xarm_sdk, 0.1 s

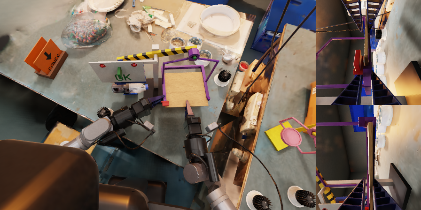R 406 -268 119, 99 15 -1, -1 -1 -100, 15. L 421 -159 116, 54 -84 0, -1 0 -100, 18. Camera 146 -165 762, 35 4 -94, 11 -99 0
right.set_servo_cartesian([406.2, -268.3, 119.3, -90.8, -0.2, -81.6])
right.set_gripper_position(121)
left.set_servo_cartesian([421.5, -158.6, 115.9, -90.0, -0.3, -147.4])
left.set_gripper_position(149)

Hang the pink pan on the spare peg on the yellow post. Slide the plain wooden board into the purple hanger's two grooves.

right.set_servo_cartesian([406.6, -269.2, 118.2, -90.9, -0.2, -81.7])
right.set_gripper_position(164)
left.set_servo_cartesian([421.6, -158.4, 115.6, -90.1, -0.3, -147.4])
left.set_gripper_position(42)
